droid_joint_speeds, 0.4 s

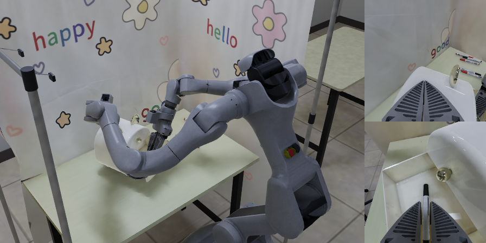R joints -2 -14 -61 -86 6 -58 60, 458 164 113, -9 55 -83, 99 -5 -14, 22. L joints 29 55 9 -103 -27 52 -51, 621 242 251, 52 -55 -66, -73 -69 0, 0. Camera -794 1015 1332, 63 -53 -56, -64 -77 0

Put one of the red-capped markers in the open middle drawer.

[-0.13, -0.15, 0.32, -0.50, 0.11, -0.34, -0.08, 0.81, 0.00, 0.00, 0.00, 0.00, 0.00, 0.00, 0.00, 1.00]
